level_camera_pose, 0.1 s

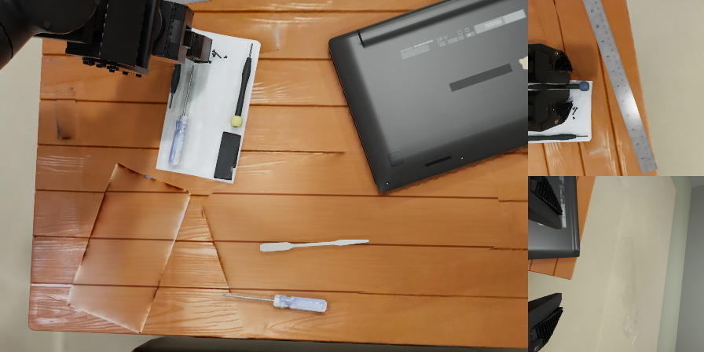R 348 653 202, -18 56 81, 97 -3 23, 82. L -158 802 232, 4 99 14, 98 -1 -20, 8. Camera 836, -7 99 10, 100 7 0
R587663300482556581597497523082 L461700308504599514598499480008

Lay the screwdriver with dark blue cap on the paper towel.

L461704307504599514598499480000
